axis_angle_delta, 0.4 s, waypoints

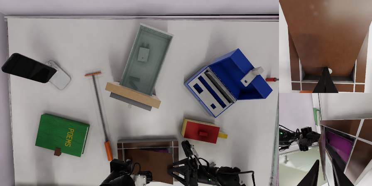R 210 -101 79, -7 94 -35, -2 -35 -94, 32. L 209 58 42, 3 -36 -93, -100 -4 -1, 0. Camera 537 8 599, -8 2 -100, 0 -100 -2

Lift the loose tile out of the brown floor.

right position: 0.4 0.1 0.3; rotation: 0.45 -0.81 -0.36 1.7; gripper: 3.3
left position: -0.2 0.4 -0.7; rotation: 0.95 0.27 0.18 1.4
